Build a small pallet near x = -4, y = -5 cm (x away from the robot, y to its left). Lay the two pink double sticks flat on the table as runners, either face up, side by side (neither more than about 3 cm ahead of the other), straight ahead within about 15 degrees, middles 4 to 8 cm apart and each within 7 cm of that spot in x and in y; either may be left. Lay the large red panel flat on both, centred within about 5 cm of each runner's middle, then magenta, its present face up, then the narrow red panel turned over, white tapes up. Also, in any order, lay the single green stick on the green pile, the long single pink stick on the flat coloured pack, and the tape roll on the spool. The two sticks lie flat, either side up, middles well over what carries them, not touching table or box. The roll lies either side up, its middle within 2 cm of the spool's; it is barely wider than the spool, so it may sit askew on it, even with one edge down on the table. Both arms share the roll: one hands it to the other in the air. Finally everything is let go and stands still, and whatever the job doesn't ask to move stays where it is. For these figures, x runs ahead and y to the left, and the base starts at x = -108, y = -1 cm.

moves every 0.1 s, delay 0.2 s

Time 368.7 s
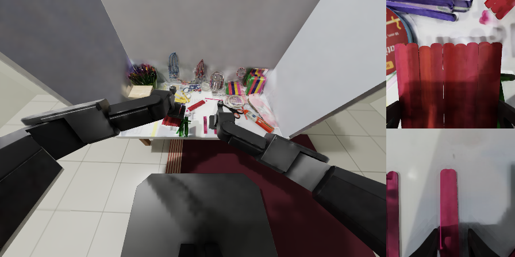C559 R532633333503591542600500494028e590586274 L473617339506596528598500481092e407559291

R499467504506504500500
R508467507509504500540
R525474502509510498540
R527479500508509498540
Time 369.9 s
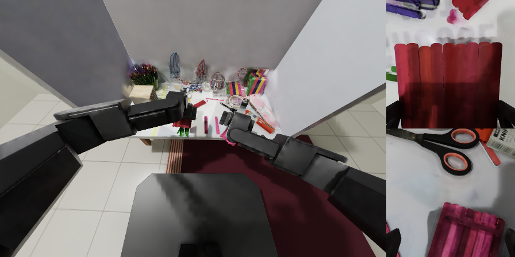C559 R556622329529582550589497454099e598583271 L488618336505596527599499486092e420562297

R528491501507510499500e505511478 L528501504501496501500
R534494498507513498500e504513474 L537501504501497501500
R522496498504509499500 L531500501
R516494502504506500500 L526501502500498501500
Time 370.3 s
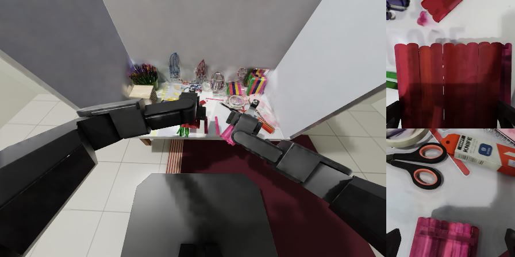C559 R565620327537578551582498443099e600587264 L499619336504596527599499489092e431564300

R517490503505507500500e497510483 L526503504501496502500
R521492500505508500500e495514477 L535504505501496502500
R512496499504507501500 L531501501
R501495501502502501500 L521508503
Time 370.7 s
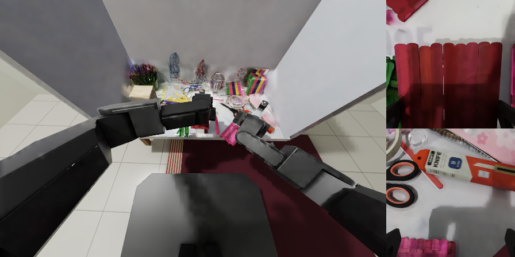C559 R574620327544575550576498435099e600590258 L511619335503596526600499492092e442565302

R500491506503501500500e490510491 L514516504501497501500
R500491505503500501500e487513487 L514519503500496501500
R497495502503501503500 L518518496
R497493502503500502500 L513509500
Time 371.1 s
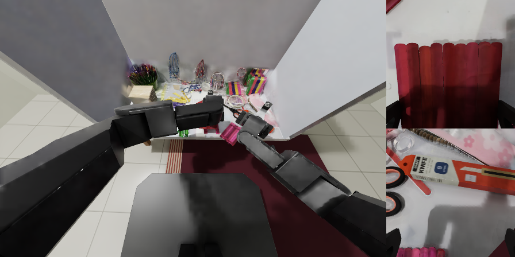C559 R577620326546574548574497433099e598593253 L519622335502596528600500493092e452567302

R499491504e487510489 L504509503
R500492505e483514486 L500511503
R499498499501502502500 L501512500
R498502498 L502510500
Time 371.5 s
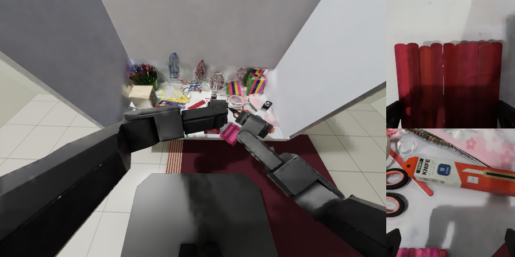C559 R576619327546574549574499433099e595596250 L523626335503596528600499493092e457570300

Re483512485 L503508501
Re479515482 L503509501e506510493
R499503496500503502500 L502510500e506511492
L503509498498498500500
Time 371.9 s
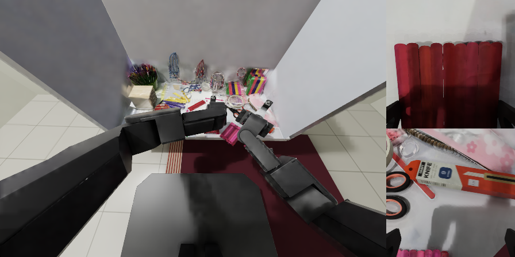C559 R576619327546574550574499433099e592599247 L523629335502596528600500493092e457572299

R503498502 L502504499
R503499501e490506492 L503501501
R502499500e491506492 L502500501
R498503498 L502500501
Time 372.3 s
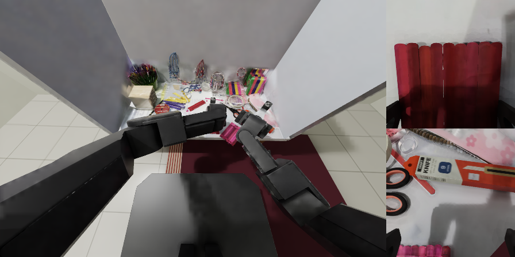C559 R576619327546574549574500432099e588601245 L523632335502596528600500494092e458574297

R498501499 L502500501
L502500501
hold
hold
